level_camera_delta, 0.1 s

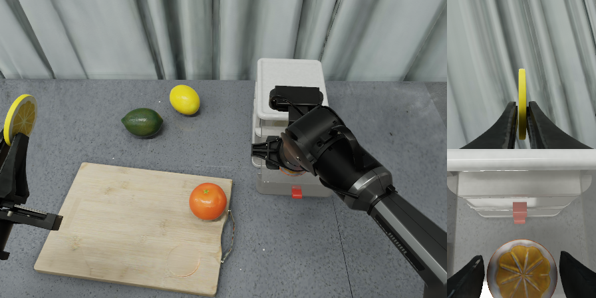R 124 529 401, 7 87 50, 100 -4 -7, 55. L -222 305 252, 24 -39 89, 96 23 -16, 5. Camera 653, 0 78 62, 100 0 0

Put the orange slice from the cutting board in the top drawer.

R500500500500500500497 L500500500500500500496
